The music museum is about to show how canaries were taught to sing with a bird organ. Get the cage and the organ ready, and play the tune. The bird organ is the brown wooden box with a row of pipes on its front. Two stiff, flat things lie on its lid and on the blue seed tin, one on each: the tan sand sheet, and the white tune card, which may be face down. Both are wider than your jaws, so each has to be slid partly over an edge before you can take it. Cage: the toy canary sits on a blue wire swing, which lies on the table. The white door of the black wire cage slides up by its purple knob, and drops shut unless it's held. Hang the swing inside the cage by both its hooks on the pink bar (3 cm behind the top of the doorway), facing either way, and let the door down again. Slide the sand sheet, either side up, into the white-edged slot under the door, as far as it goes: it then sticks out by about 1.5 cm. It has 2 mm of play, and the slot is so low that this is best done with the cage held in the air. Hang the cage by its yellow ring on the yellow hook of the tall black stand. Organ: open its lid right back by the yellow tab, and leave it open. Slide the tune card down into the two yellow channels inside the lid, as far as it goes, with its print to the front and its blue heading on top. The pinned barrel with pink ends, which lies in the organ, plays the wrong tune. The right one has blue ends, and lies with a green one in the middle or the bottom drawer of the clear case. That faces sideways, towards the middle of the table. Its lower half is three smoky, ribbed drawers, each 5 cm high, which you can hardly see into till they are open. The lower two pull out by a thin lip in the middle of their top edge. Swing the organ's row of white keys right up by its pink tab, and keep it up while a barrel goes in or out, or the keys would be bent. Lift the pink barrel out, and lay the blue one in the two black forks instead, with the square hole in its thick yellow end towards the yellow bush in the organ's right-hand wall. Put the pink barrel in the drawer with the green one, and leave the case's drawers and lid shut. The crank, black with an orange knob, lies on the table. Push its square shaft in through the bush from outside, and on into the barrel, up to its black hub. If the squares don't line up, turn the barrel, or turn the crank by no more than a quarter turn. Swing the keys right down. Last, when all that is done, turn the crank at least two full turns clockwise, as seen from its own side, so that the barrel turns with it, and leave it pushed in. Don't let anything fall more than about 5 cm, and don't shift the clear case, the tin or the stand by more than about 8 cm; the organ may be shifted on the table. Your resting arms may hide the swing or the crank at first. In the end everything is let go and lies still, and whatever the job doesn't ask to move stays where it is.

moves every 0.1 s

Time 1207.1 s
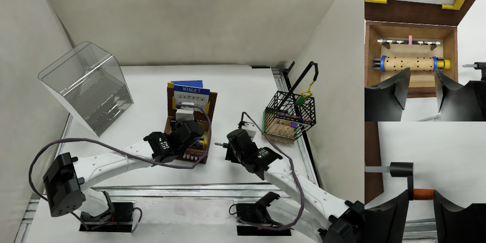C560 R553700329503580559598509483035 L507676342522557579598487482037

R513509503504502486490 L479501506502499516500
R507504503503502488490 L478499505502499515500
R507503502502502489490 L479497504502499514500
R508502503502503490490 L479497504502498513500
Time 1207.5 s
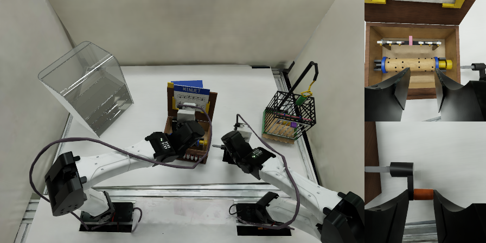C560 R551703328505581558599506484035 L507677342521557579598490481037

R507498504503503491490 L479497504502498513500
R506496506504502491490 L480498503501498512500
R505494507505502491490 L482500501500498510500
R508494507505502491490 L485504498498499508500
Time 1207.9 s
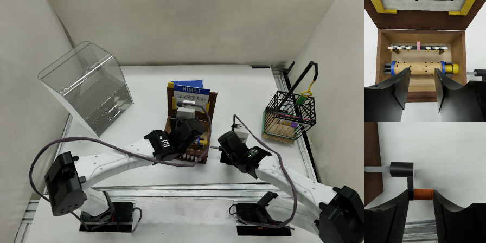C560 R549705327504582556599506484035 L504675345516555582598496483037

R511493507505502491490 L489506496498500506500
R513492508506502491490 L494504496498500504500
R513492508506502491490 L497502497
R513492508506502491490 L499501498
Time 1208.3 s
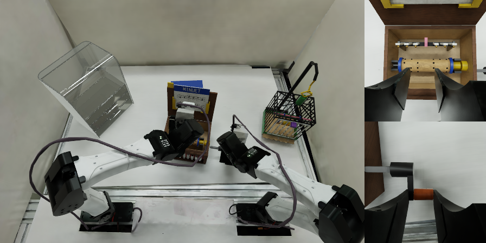C560 R548705327505582556599506484035 L501676344513558581599502483037

R513492508506502491490 L502499499
R513493507505502491490 L503498499
R512495505504501492490 L503498499
R511497503502501493490 L503498499
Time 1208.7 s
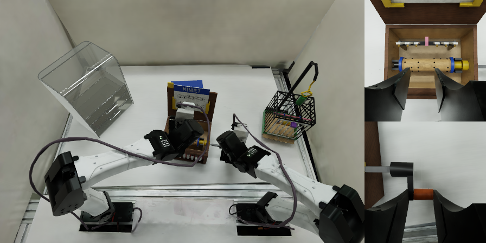C560 R550703329508580560598503482035 L501677344513558581599502483037

R509499500501500494490 L503498500
R506500499500500496490 L502498500
R504501498 L502499500
R502501498 L502499499
